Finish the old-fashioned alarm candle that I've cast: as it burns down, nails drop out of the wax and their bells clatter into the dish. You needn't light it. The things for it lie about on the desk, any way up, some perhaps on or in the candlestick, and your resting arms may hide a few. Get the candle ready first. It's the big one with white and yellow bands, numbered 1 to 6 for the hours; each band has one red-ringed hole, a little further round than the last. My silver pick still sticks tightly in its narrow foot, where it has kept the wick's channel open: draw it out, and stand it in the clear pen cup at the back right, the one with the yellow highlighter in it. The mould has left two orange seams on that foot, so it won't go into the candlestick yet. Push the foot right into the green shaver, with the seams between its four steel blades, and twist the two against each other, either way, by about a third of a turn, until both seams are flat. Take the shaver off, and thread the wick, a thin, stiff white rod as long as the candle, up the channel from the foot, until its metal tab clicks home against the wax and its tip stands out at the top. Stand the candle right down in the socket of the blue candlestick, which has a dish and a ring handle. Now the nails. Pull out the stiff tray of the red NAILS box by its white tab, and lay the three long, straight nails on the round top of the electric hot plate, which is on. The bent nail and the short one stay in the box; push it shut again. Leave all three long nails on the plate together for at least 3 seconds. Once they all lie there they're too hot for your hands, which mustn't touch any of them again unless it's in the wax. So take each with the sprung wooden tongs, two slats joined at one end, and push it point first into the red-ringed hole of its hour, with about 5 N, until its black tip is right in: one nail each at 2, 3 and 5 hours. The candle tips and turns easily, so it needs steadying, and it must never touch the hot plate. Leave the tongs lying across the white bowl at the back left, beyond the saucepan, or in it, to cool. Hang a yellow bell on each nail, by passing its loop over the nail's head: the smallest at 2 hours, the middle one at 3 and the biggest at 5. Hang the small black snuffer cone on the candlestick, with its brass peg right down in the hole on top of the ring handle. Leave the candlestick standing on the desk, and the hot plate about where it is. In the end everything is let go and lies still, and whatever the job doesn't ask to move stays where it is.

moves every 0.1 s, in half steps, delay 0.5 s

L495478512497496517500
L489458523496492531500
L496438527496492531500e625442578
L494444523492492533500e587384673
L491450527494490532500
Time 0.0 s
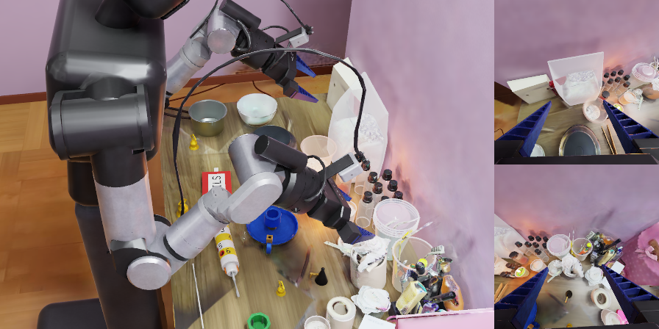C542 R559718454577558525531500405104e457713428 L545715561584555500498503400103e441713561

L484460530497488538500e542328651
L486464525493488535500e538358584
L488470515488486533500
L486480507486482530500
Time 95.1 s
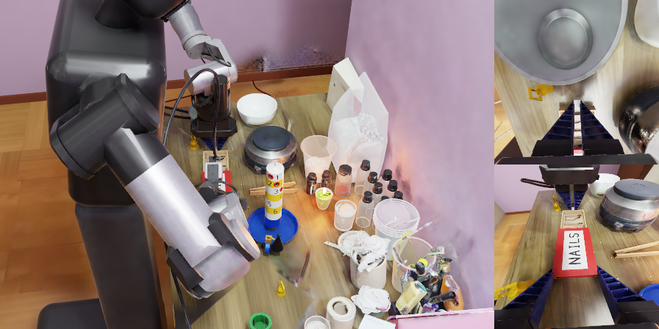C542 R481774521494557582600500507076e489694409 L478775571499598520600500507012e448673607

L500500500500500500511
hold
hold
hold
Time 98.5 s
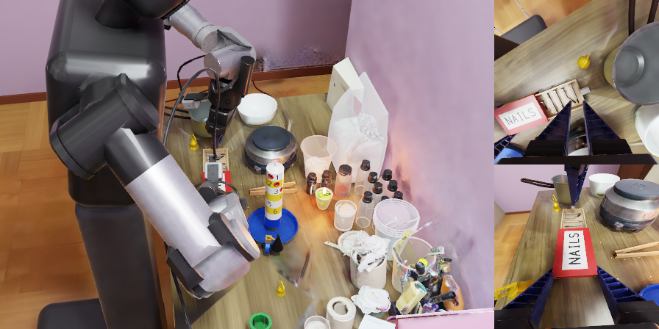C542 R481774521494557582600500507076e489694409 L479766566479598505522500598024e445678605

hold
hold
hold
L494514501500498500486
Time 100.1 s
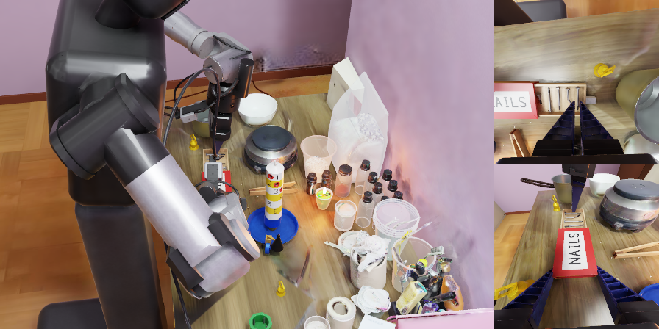C542 R481774521494557582600500507076e489694409 L478772565480598498491500600011e439684603

hold
hold
hold
hold
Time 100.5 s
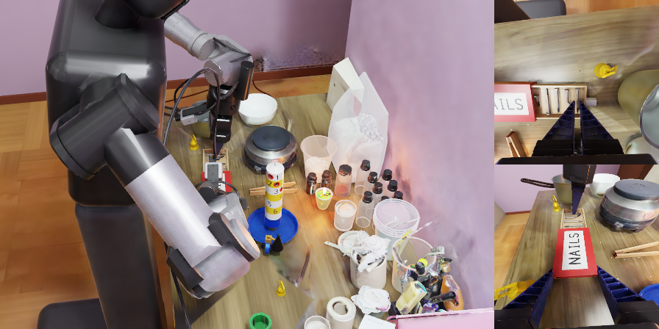C542 R481774521494557582600500507076e489694409 L478774565480598498491500600003e439684603

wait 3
L504462498502504499497
L505424497502508499498
L525420492501522493498
L536432486502532490498
L546444486502536490498
L555454490500536491498
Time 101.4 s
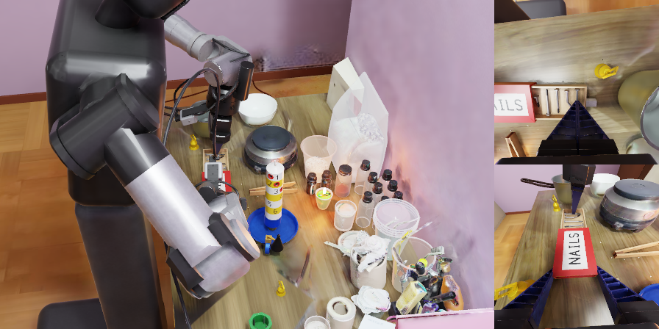C542 R481774521494557582600500507076e489694409 L477771565479598499491500600003e439684603

L562466494498534492498
L567476495499534494498e555474497
L543488496501520497498e540472500
L547492503501518497498
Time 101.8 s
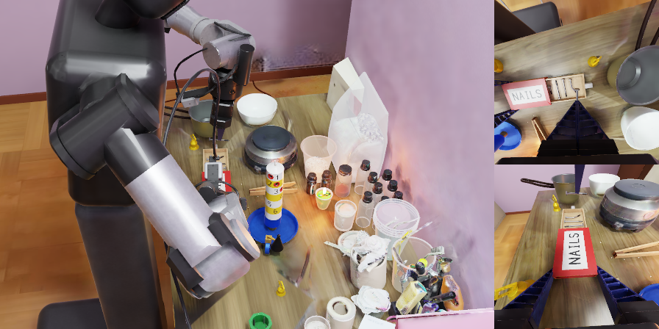C542 R481774521494557582600500507076e489694409 L484756563485599503512498599003e445679605

L559494502497528499498
L553494498497520499498
L550498502500520500498
L553500503502526504498e547484483
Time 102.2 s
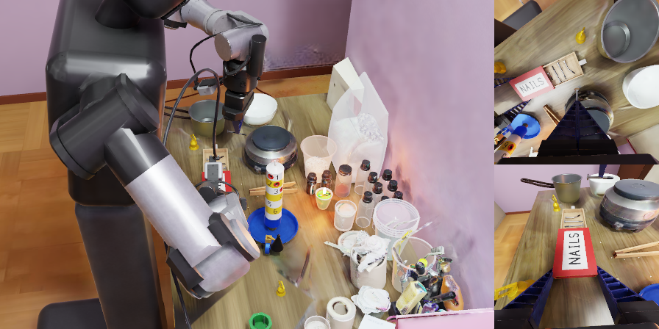C542 R481774521494557582600500507076e489694409 L496751562490599506534498594003e454676604

L544498503501518502498e540478486
L537494502503522505498
L532494502505526511498
L525494501504518507498
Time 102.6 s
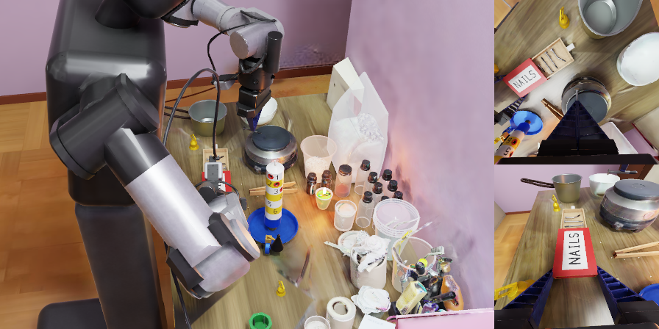C542 R481774521494557582600500507076e489694409 L506750562492599507551499586003e461674602

L512508501504510504498
L504518500504508504498e521488489
L504518498503508505498e521484492
L504512504504506503498
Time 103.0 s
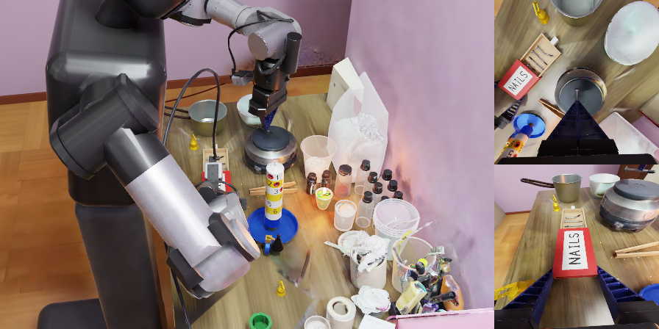C542 R481774521494557582600500507076e489694409 L515749563489599511566499575003e469672598

L503510501
L502510499
L502512499
L500514500
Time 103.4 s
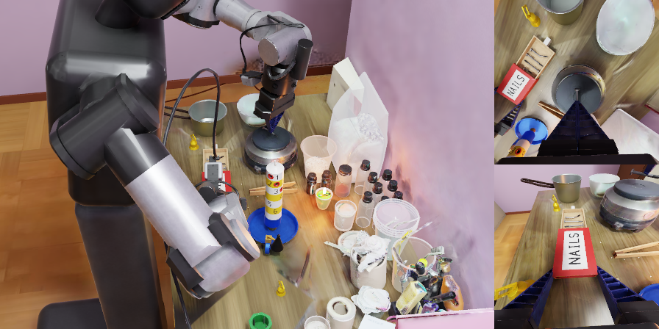C542 R481774521494557582600500507076e489694409 L516751563486598514571500570003e474671595

L500512500e508490498
L499508498501500502514e508488498
L502500504501500502509
L500500500500500500505
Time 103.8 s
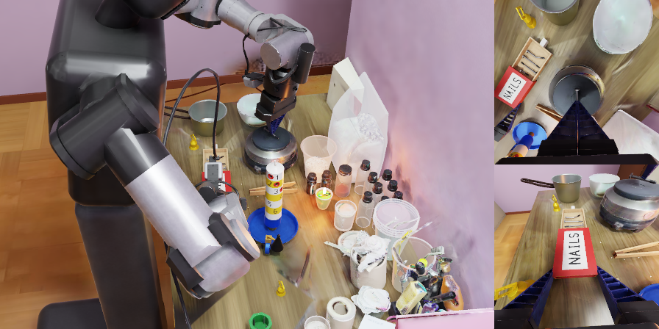C542 R481774521494557582600500507076e489694409 L517753563486598515572499569003e475670594

hold
hold
hold
hold
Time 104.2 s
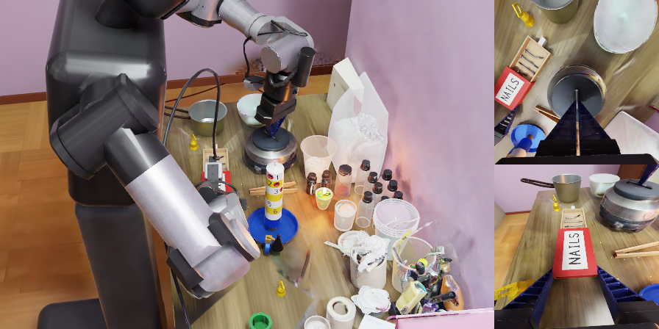C542 R481774521494557582600500507076e489694409 L517755563485598515572500569013e476669594

hold
hold
hold
L485470492498492501500
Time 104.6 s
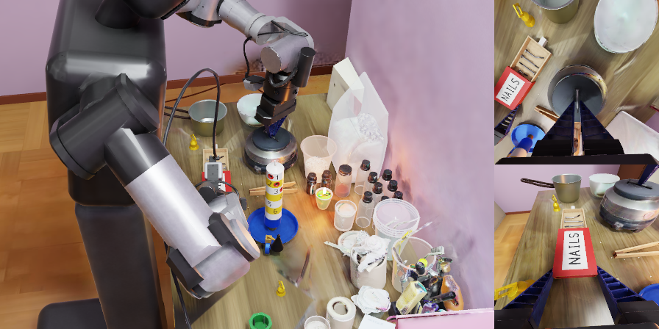C542 R481774521494557582600500507076e489694409 L517755563486598515572500569012e475669595

L469440487498484501500
L453452479498478501500
L438480475496474502500
L441496480495480503500
L445510485494482501500
L438522484494476501500e469496522
L440524488495478503500e470498520
L445534492496478504500
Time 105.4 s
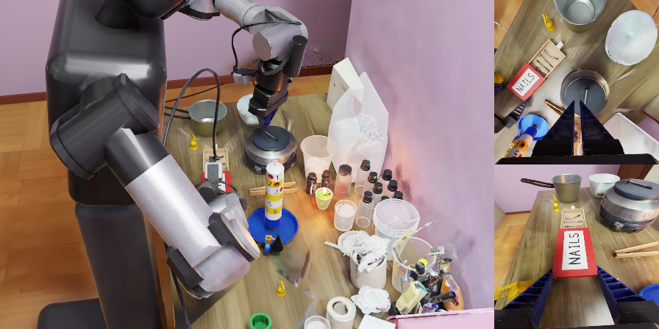C542 R481774521494557582600500507076e489694409 L507746559483598511559501581012e472666598

L446546496495474503500
L450544498496478502500
L459540498497478504500
L470534497496478502500
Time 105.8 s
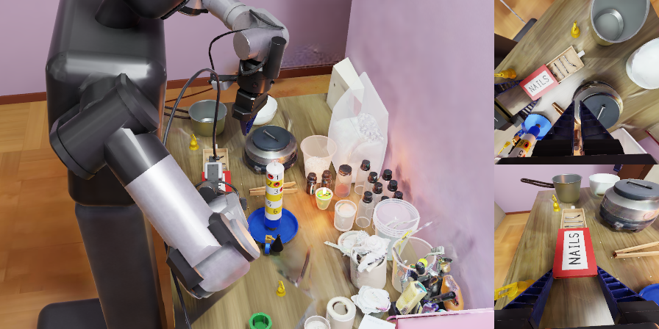C542 R481774521494557582600500507076e489694409 L496750557481598504545505589012e465666603

L474530502498480501500
L480520501499486503500
L484516499499486503500
L488516499498482501500
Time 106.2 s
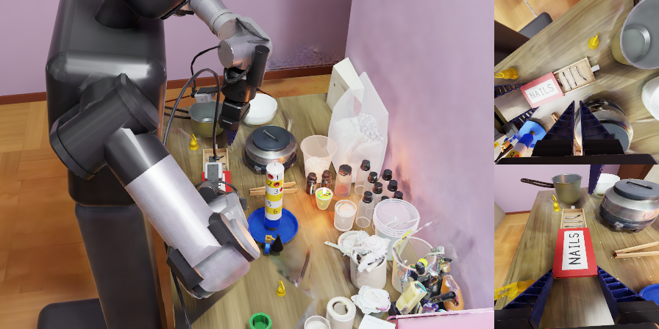C542 R481774521494557582600500507076e489694409 L487758556480598498528508596012e458668605

L489514501498484501500
L492510502498486501500
L494508501500488500500
L494508501500482500500e480514501
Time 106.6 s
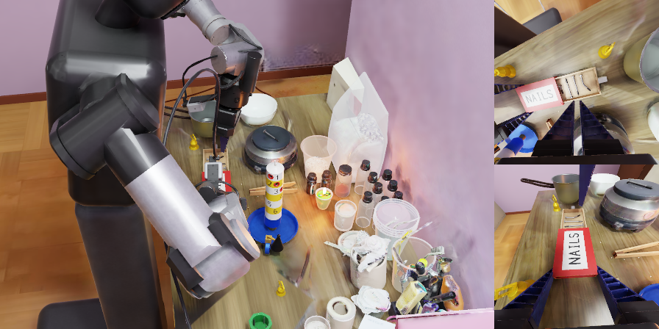C542 R481774521494557582600500507076e489694409 L483763556479598494515509598012e455670606

L493508499498476501500e476516501
L489508496499476503500
L496504496498488501500
L500500496
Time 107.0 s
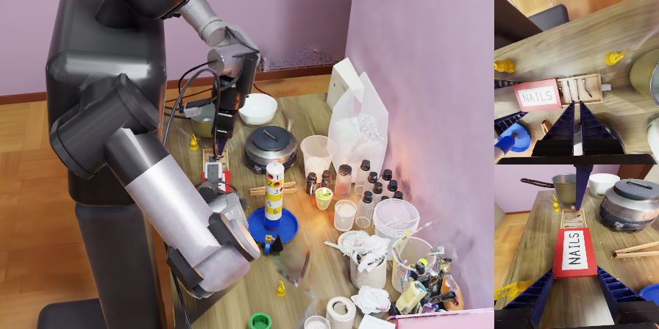C542 R481774521494557582600500507076e489694409 L481766556480598491505510599012e452671607

hold
hold
hold
L496510497
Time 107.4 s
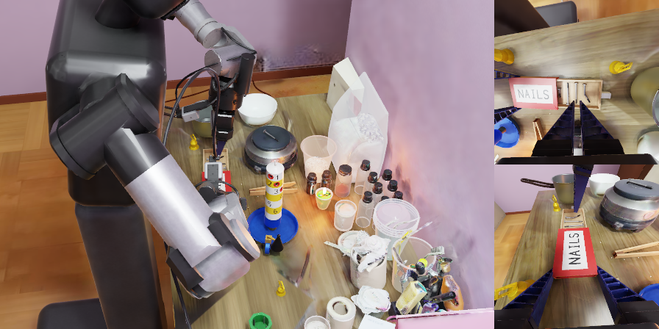C542 R481774521494557582600500507076e489694409 L480767556480597488490510599012e449672607

L493520495
L490522494501502502500
L493514495
L497512499e487520493
L498512501e485522492
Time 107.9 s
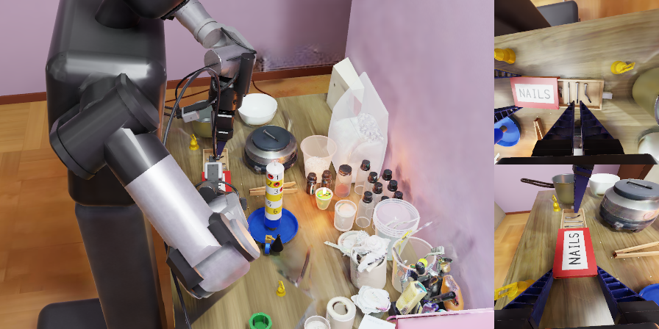C542 R481774521494557582600500507076e489694409 L480767556481597488490511599012e448673607

L497512499
L500512500
L500512500
L499510498
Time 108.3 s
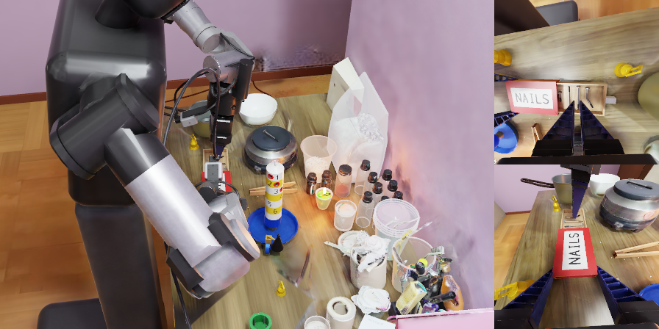C542 R481774521494557582600500507076e489694409 L479771555480597488491510599012e448676606

L498506496500502500488
L499504498500502500488e491512496
Le491510496
hold
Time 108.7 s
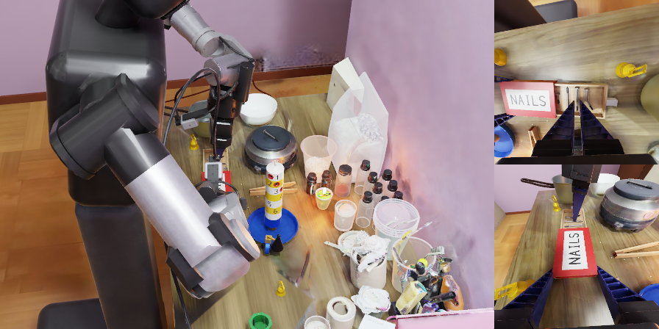C542 R481774521494557582600500507076e489694409 L479773556480597488491510599012e446678605

hold
hold
hold
hold
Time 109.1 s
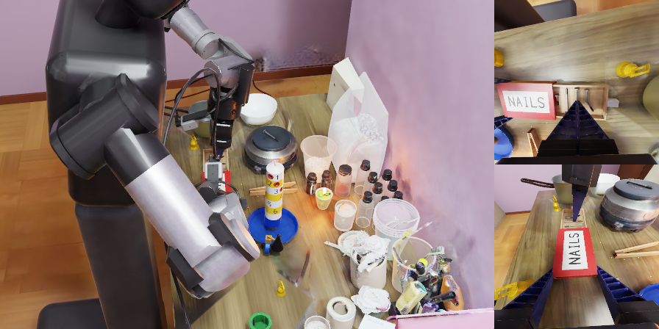C542 R481774521494557582600500507076e489694409 L479773555480597488492510599003e446679605

hold
L502468499500506500497
L504436500500512500497
L516444501499524498497
L521470501499536498497
L519480502500538500498e523508488
L518482500501536502497e523510488
L520480499500536500497
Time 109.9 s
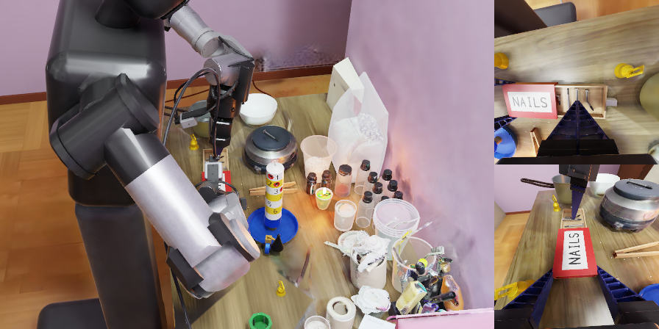C542 R481774521494557582600500507076e489694409 L479767555479597489495510599003e447678605

L521478501500536500497
L519478502500536500497
L521476501500536500497
L525474501500536500498
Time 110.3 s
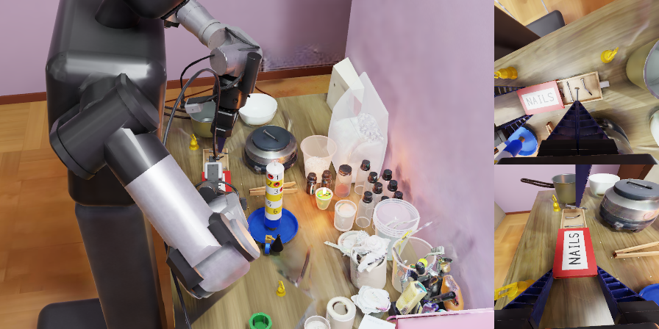C542 R481774521494557582600500507076e489694409 L482762556477597495522510597003e452676605

L531472500500538500497
L538472501500538500497
L548472503499536498497
L556474505499536498497e544472485
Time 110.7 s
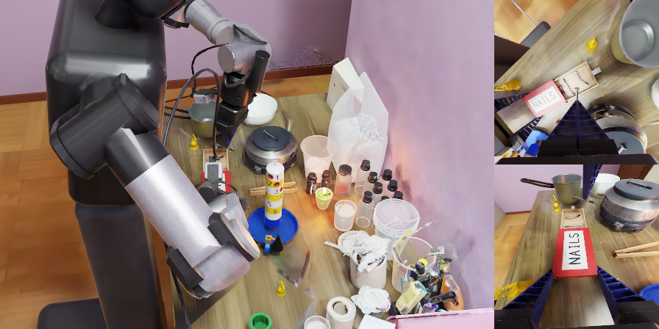C542 R481774521494557582600500507076e489694409 L487758556476597501548511587003e458675603

L559478506500536500497e549470482
L558482509502534499497
L548486507500528500497
L538490503501520502498
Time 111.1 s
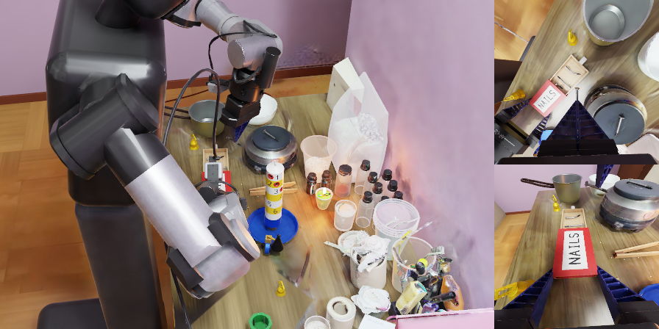C542 R481774521494557582600500507076e489694409 L495752556478597507571511570003e465673600

L526504503503514501497
L517516503500512500497e516486492
L513518503500508500497e513484495
L510512506502506499497
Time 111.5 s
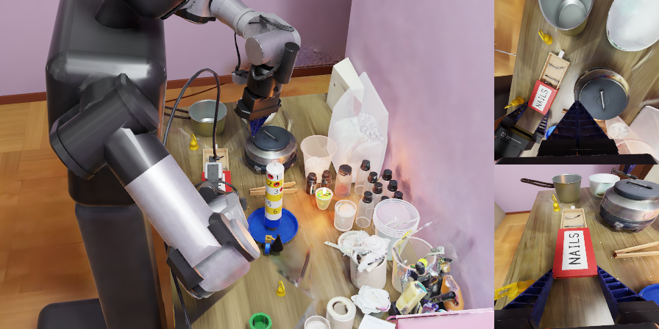C542 R481774521494557582600500507076e489694409 L506749558481597512586511550003e473669597

L507510501
L504506500500504500497
L502506499
L502510499
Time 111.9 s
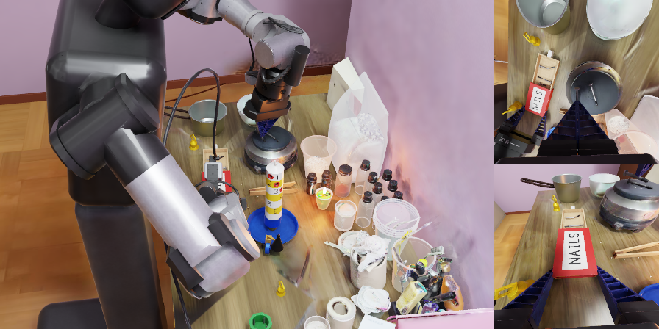C542 R481774521494557582600500507076e489694409 L510751558482597514590511542003e476668594

L502512499
L497512499e505494497
L497506499501500502514e506492499
L499500503501500502509
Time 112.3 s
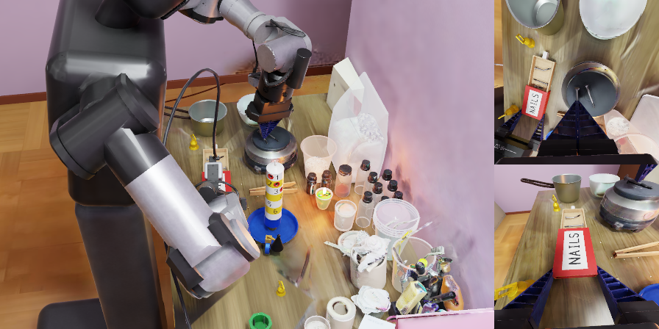C542 R481774521494557582600500507076e489694409 L511753559483597515591510540003e477667594

L500500500500500500505
hold
hold
hold
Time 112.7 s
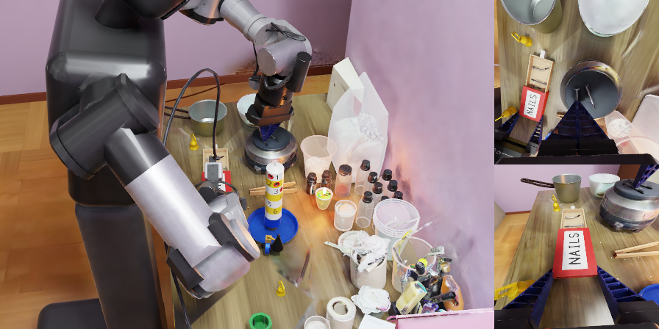C542 R481774521494557582600500507076e489694409 L512755558483597515591510540006e477667593

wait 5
L480470492499492498500
L461440484499484498500
L446464478496482497500
L439498477496478496500
L431512479496478496500
L439526481498476496500
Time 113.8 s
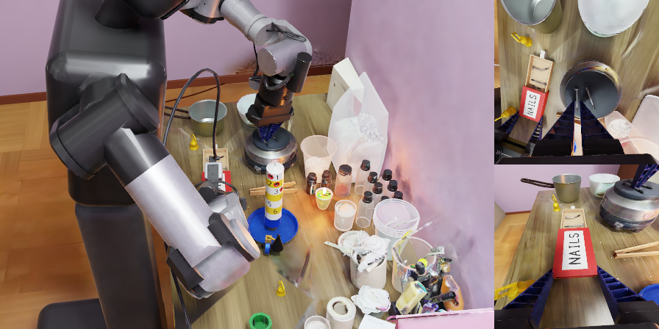C542 R481774521494557582600500507076e489694409 L510752558483597515590510543012e476666594

L444542486499474498500
L453538490497478499500
L460536496498476501500
L470536497498472501500
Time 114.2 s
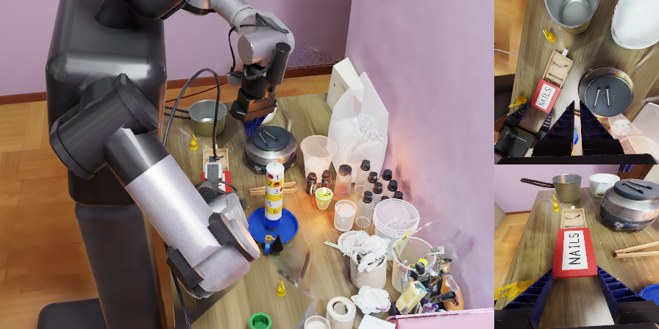C542 R481774521494557582600500507076e489694409 L498749554484598510582508557012e471665599

L474528497498480501500
L481524498499478503500
L484524499499474503500
L488520499500478500500
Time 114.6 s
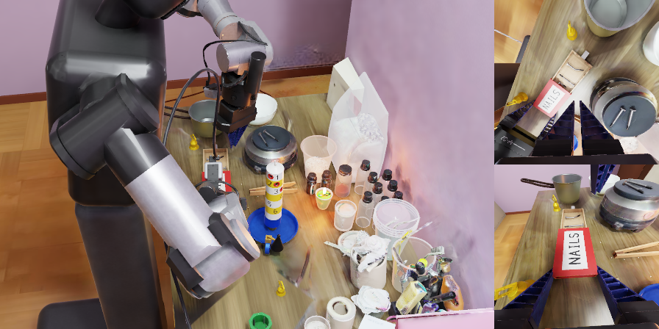C542 R481774521494557582600500507076e489694409 L489756552484599506569507572012e465668602

L490516498498476501500
L490514498499476503500
L492512502499478503500
L497506499498486501500e487514500
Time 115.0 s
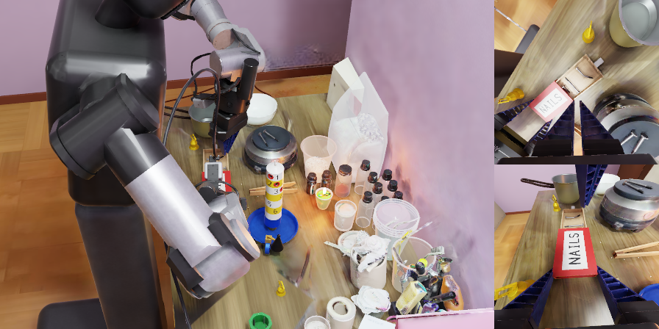C542 R481774521494557582600500507076e489694409 L485762551482598502555508583012e461670603

L498506501501480502500e485514501
L495510498499470503500
L496508500499478503500
L496506502499476503500
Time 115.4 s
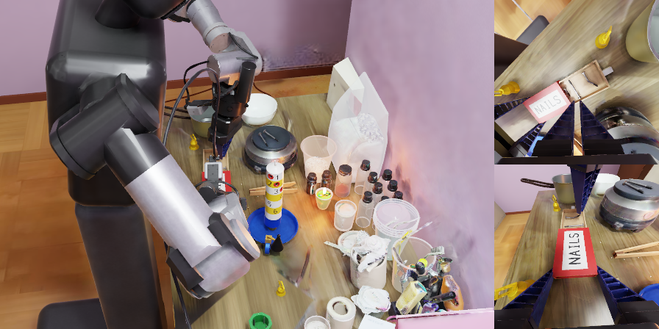C542 R481774521494557582600500507076e489694409 L483765551481598499540509591012e459672604

L497504499499466503500
L497504499500462504500
L500502500500464504500
L500502500499480503500e482512500
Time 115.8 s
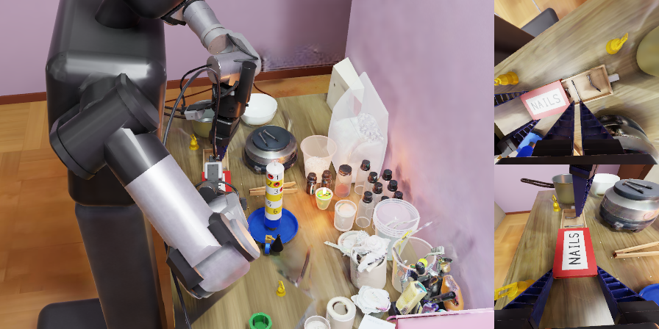C542 R481774521494557582600500507076e489694409 L482766551480598495525510596012e456674604

Le487512500
hold
hold
hold
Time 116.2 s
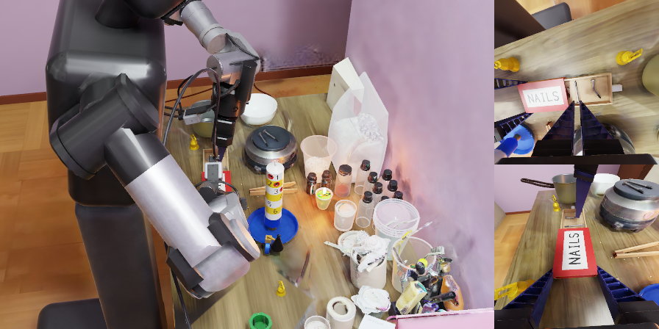C542 R481774521494557582600500507076e489694409 L482767551480597490499510600012e454675605

L496510497
L493518495
L489520496
L492514497
